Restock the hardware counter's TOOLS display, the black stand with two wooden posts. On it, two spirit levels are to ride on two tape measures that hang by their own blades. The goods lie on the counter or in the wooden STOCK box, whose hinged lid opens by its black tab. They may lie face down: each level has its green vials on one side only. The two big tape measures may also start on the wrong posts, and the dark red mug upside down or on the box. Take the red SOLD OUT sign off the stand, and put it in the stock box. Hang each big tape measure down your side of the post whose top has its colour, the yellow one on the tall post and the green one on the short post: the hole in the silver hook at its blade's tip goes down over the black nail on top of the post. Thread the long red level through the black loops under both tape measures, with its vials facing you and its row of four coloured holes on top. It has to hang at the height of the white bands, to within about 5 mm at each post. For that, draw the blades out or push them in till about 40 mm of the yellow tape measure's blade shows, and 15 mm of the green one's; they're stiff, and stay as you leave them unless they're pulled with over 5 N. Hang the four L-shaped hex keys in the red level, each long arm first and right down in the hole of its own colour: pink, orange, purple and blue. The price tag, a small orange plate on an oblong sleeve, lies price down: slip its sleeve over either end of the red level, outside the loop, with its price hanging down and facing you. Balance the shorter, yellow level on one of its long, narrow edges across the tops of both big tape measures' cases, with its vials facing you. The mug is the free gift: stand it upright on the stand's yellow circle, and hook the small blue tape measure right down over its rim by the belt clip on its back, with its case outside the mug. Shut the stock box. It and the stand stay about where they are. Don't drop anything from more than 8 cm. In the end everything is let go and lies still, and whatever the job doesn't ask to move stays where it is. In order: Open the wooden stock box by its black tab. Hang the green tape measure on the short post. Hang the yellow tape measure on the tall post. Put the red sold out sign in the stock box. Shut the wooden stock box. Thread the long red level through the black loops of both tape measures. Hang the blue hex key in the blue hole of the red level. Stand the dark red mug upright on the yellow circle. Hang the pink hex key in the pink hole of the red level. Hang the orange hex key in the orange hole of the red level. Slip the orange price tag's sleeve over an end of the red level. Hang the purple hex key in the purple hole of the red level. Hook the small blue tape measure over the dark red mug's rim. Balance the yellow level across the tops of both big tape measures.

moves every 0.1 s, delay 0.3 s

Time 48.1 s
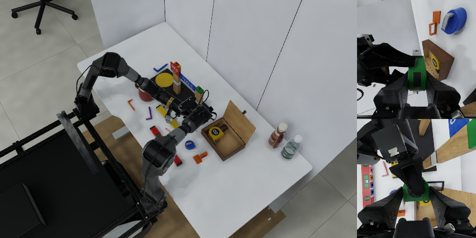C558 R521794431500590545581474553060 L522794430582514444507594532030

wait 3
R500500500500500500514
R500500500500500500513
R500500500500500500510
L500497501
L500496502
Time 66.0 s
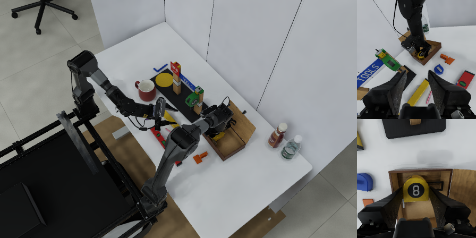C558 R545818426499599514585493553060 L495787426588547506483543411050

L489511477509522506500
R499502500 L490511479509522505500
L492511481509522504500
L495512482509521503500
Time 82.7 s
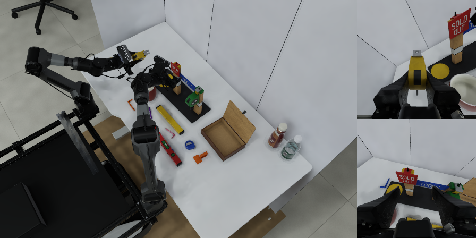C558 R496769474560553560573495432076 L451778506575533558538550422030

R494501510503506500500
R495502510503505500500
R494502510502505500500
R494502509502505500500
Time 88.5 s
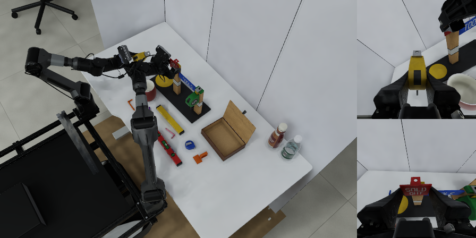C558 R499770485567551554563500422061 L451778505576533556537549421030

R504495466496501503490
R513496467496501503490 L507496492497497497490
R518498466495500504490 L513493484493496494490
R522499462493500504490 L517491481490493492490
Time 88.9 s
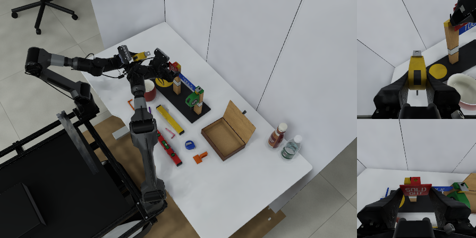C558 R499767476567552553563497422061 L451778505576533556537549421030

R514499472495500503490 L511497489492493495490
R513499472495500503490 L512498488491493496490
R515500469494499503490 L516499485491493495490
R520500463493499504490 L520496480489493493490
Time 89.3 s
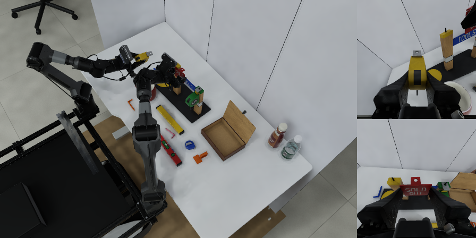C558 R507765467566556550563496422061 L456774499577531556542541419030

R513500472495500503490 L513499487492494495490
R513500473495499503490 L515500487492494495490
R515501470494499503490 L520501484492493495490
R520500464493499504490 L526500479491493493490
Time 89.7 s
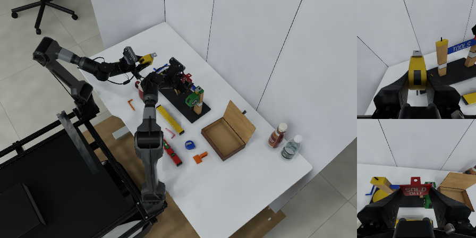C558 R514765458564560548563494423061 L462772494576531557549530418030

R513500473495499503490 L517502486494495495490
R512500473495499503490 L519503486494494495490
R514501470495498504490 L524503484493494494490
R519501464493499504490 L531502479492493493490
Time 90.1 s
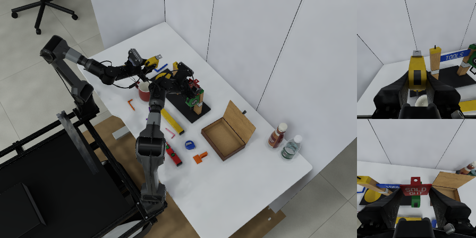C558 R522764449562564546564492424061 L469772488575532558555519419030

R511501474495499503490 L521503485495495495490
R510501475495498504490 L518503488496496495490
R513502471494498504490 L518504490496496495490
R519502465493498504490 L523503488496495495490
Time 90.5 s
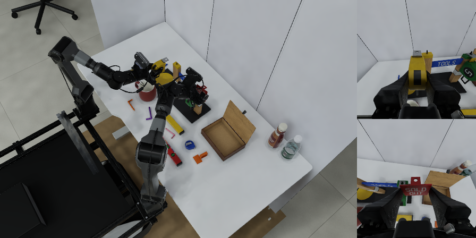C558 R529763440561567543565489425061 L478772482574531559560508421030

R510502475495498504490 L516502491498496497490
R509502476495498504490 L510503497
R512502473495498504490 L506504503
R517501467494498505490 L507504506
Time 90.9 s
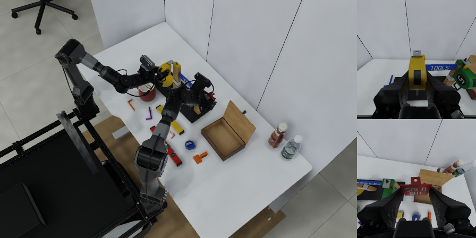C558 R537763431559570540566487426061 L485772478573531560563501423030

R509501476496498504490 L505504505
R508502477495497505490 L503503503
R511503473494498506490 L502503500
R514503470494498506490 L502503500
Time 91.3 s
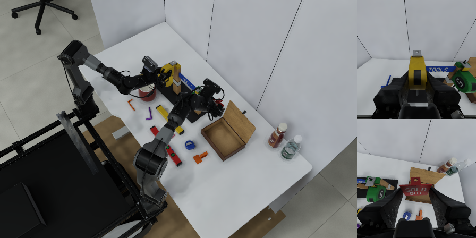C558 R545763421557574537567485427061 L486773479573531561564501423030

R513509471493499508490 L502503500
R512516474493500510490 L502504500
R506529482492502514490 L501503500
R502540490492504517490
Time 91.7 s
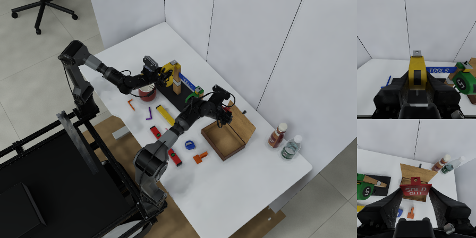C558 R552764411553578532567484428061 L487773479573531561564501423030

R494547499493505519490
R489548505494506519490
R486544508495506517490
R484545509495507517490
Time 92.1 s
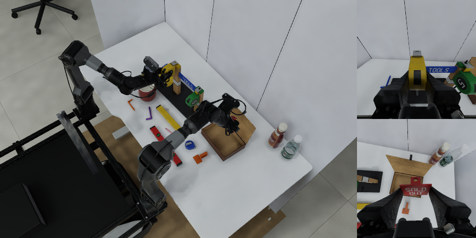C558 R556774407545586524566486426061 L487773479573531561564501423030

R482546510494507518490
R481545509494506517490
R482533507496504514490
R483526507497504512490
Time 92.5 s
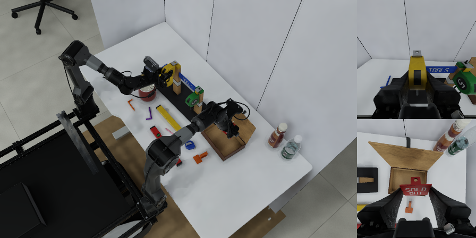C558 R556788408534593517561492421061 L487774479573530561564501423030

R483523506497504511490
R483523506496503511490
R483520506497503510490
R484516505497502509490
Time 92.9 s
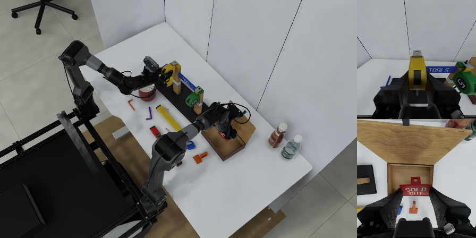C558 R554798410525596512557495418061 L487774479573530561564501423030

R485512505498502508490
R485511505498501508490
R485510505498501507490
R485510505498501507490
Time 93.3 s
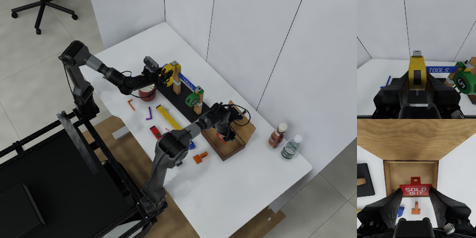C558 R553804410520598509555496417061 L487774479573530561564501423030

R486509505498501507490
R486506504499501506490
R486504504499501506490
R486502503499500505490
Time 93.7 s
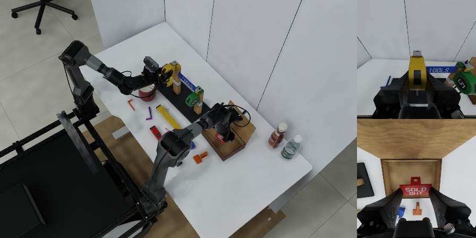C558 R552807411517598508554497416061 L487773479573530562564501423030

R487502503499500505490
R487502503499500505490
R487502503499500505490
R489501503499500504490
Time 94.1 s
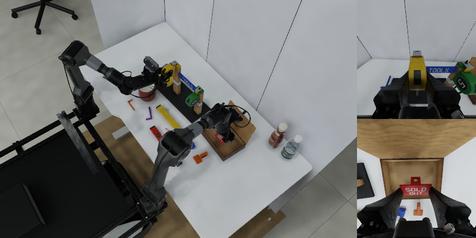C558 R551807411516598508554498416061 L487773479573530562564501423030

R493501502
R497500500
hold
hold
hold
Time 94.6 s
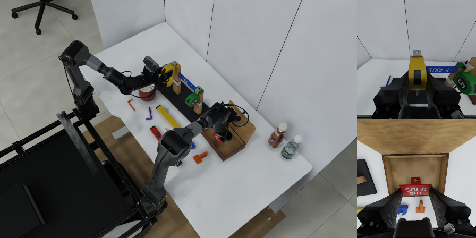C558 R549808412512599507554499416061 L487773479573530562564501423030

R501509500 L501501501
R501517500 L502501502
R501520500 L502501503
R501521501 L503501502
R501518501500500498490 L503501501
R501515501 L504501500
R502513500 L504501500
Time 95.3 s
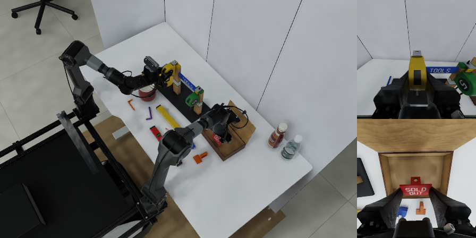C558 R549813412512599506553499416061 L487774481572530563565502424030

R502510499 L504501499
R502510499 L504500499
R502510499 L505500499
R502511499 L505501500
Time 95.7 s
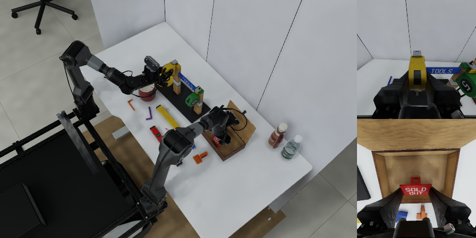C558 R549816412512599507553499415061 L487774481572530563565503424030

R502509498 L505500499
R502507498 L504499498
R502504498 L503499498
R501503499500499499519 L503499498
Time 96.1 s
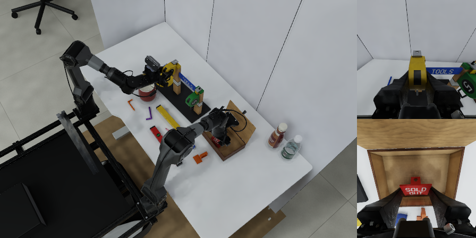C558 R549819412512599507553499415061 L488775482572530563565503424030

R501503499500499499519 L503499497
R501503498500499499515 L503499498
R501502499 L502498498
L501498499
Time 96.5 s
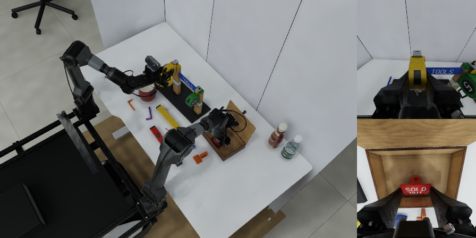C558 R549819412512599507553499415077 L488775482572530562565502424030

hold
hold
hold
hold
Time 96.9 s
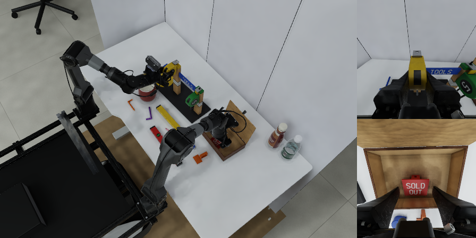C558 R549820412513599507553499415078 L489775481573530562564502424030

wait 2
L500500500
L501501500
hold
L501501500
L501503501
L501504501
L501506501
L500507500
L500508500
L499510501
L498511501
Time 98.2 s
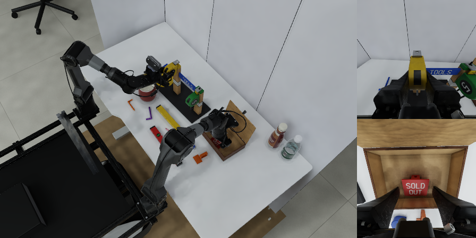C558 R549820412513599507553499415078 L490775481573530562564501423030

L498511501
L498508501
L499506501
L499505501
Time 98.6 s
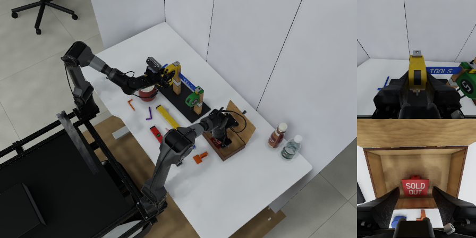C558 R549820412513599507553499415078 L490777481573530561564501423030

L498504501
L498504501
L498504501
L499503501
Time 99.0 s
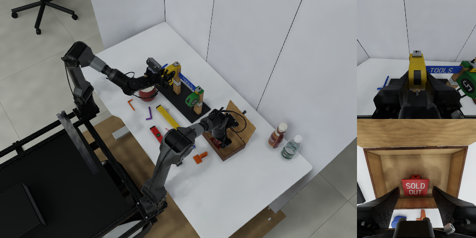C558 R549820412513599507553499415078 L490778481573530561564501423030

L499502501
hold
hold
hold
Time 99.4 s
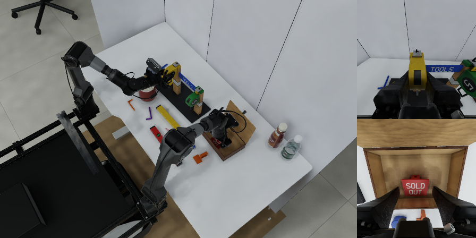C558 R549820412513599507553499415078 L489778481573530562564502423030

hold
R498487499 L500504500
R496474497 L500509499
R501461499501500498491 L500512499
R507454503503500496491 L499514499
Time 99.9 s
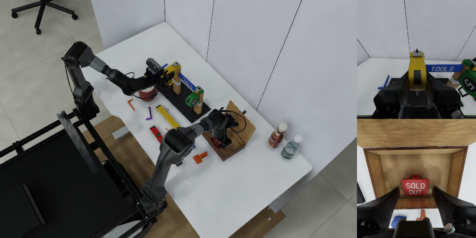C558 R549819412513599507553499415078 L489779481573530562564501423030

R508463503503500496495 L499514499
R514466504504500494479 L498516499
R519465505505500492480 L498519499
R524461507506500491490 L498521499499500503490
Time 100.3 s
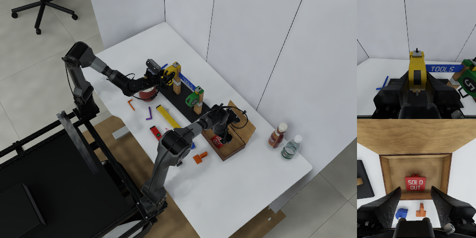C558 R550808413516598509553499415070 L490779482574528562564500423030

R517470505504500493500 L497521499499500504490
R517469504504500493479 L497523498498500504490
R519467505505500492480 L497526498498500505490
R524461507506500491490 L496528498498500505490
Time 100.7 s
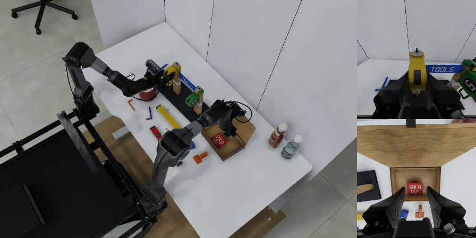C558 R557798416524596515554500416050 L490780482574525562564500423030

R517471504505500493500 L496528498498500506490
R517472504504500493480 L496529498497499507490
R520471505504500493480 L496530498497499507490
R525464508506501491490 L496531498497499506490
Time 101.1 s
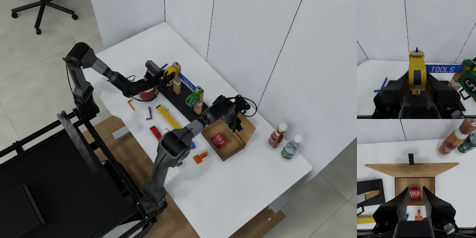C558 R564788418533592521554500416030 L490781482575524562564500423030

R518475504504501494500 L495529498497500506490
R522488505505501492490 L495527498497500506490
R529496508506500489490 L495524498497499506490
R534510511507500488500 L495524498497499506490
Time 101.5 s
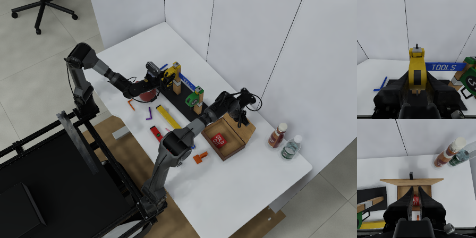C558 R570778421541587527554501416010 L490783482575524562564500423030

R533523511506500489500 L495524498497499506490
R523522508503500494500 L495523498497500506490
R514519505502500497500 L496520498497500505490
R507514502 L496514499497499504490
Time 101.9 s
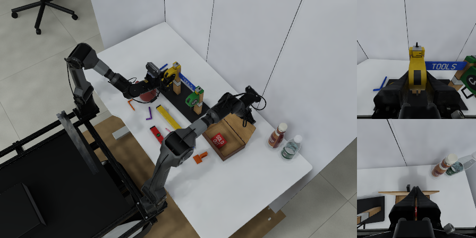C558 R580781424551580532554500416000 L490784482574525562564501423030

R492507493500501499500 L497511499498499503490
R478501485500501500500 L498508499498499502490
R479500485 L498505500
R475503483498501503500 L499503500
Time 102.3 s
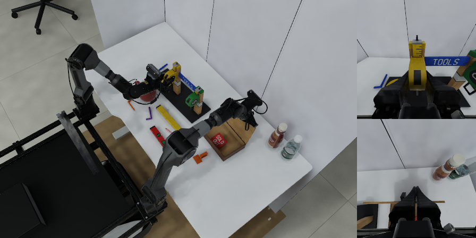C558 R582785424552578533554500416000 L489787482573527562564502423030

R470504481498500503500 L499502500
R476504485499500503500
R476508485499500503500
R473511483499501503500
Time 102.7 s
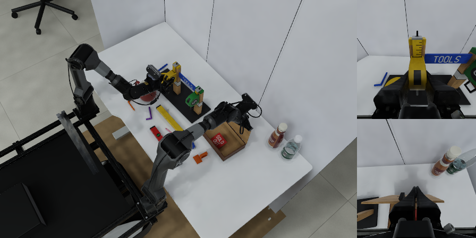C558 R573785418551580532554499416000 L489788481573528562565502424030

R478508488
R478512488500501502500
R476516487500500501500
R482512491
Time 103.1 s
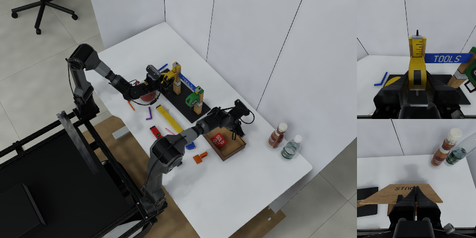C558 R564790412548583529553499415000 L489788481573529562565502424030

R483516491500500501500
R482520491500501501500
R486515493
R488518495500501501500
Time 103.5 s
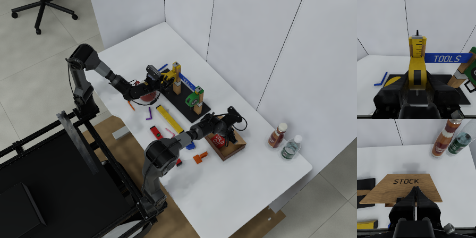C558 R558796408546584528554499416000 L489788481573529562565502424030

R490520496
R491519497501500501500
R493518498
R496515500
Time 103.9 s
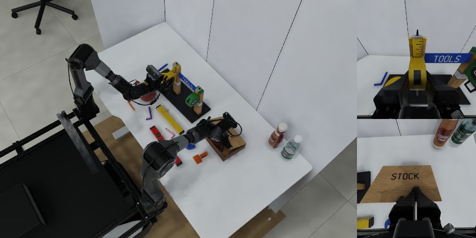C558 R554803405545585526553498415000 L489789481573529562565502424030

R498515501
R499511501500501501500
R499511502
R499510502
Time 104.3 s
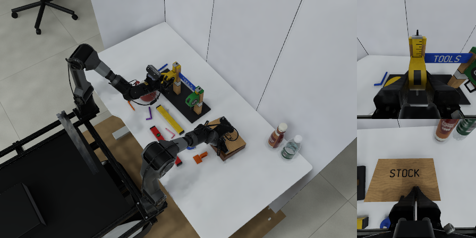C558 R552808404545585527554499416000 L489789481573529562565502424030

R499511501
R499511501
R499511501
R499510501
